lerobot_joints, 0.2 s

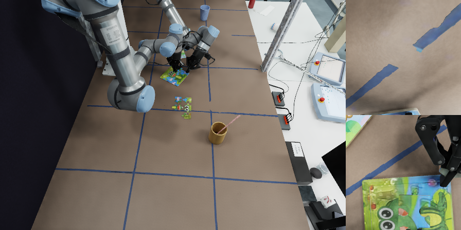R joints 25 -57 98 -89 107 17, 365 -110 57, 0 0 -100, 82 -58 0, 12. L joints -36 -162 -18 -152 -152 239, 450 -77 19, -49 -43 -76, 66 -75 0, 0. Camera 408 -1134 1004, -3 57 -82, 100 5 0
{"right_j1.pos": 25.0, "right_j2.pos": -57.1, "right_j3.pos": 98.5, "right_j4.pos": -88.6, "right_j5.pos": 107.0, "right_j6.pos": 16.8, "right_grip.pos": 13, "left_j1.pos": -35.6, "left_j2.pos": -162.4, "left_j3.pos": -17.9, "left_j4.pos": -152.4, "left_j5.pos": -151.8, "left_j6.pos": 238.6, "left_grip.pos": 0}

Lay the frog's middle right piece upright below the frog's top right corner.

{"right_j1.pos": 25.3, "right_j2.pos": -57.7, "right_j3.pos": 99.9, "right_j4.pos": -89.4, "right_j5.pos": 106.5, "right_j6.pos": 48.1, "right_grip.pos": 0, "left_j1.pos": -35.5, "left_j2.pos": -162.2, "left_j3.pos": -17.8, "left_j4.pos": -152.2, "left_j5.pos": -151.7, "left_j6.pos": 238.6, "left_grip.pos": 0}
